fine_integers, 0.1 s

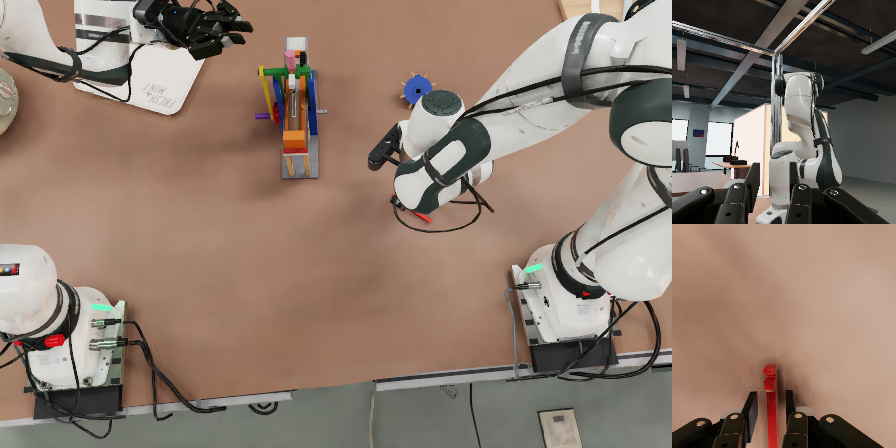R 207 -214 18, -11 8 -99, 73 -67 -14, 28. L 437 98 354, -47 -81 35, -87 50 0, 28. Camera -210 -24 1088, 33 -2 -94, -9 -100 -1
20661,-21444,1771,-27619,-12216,1038,2750,43691,9781,35378,6360,-10981,9106,2812

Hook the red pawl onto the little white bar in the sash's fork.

20703,-21426,1715,-27622,-12208,975,2386,43691,9775,35363,6356,-10979,9105,2809
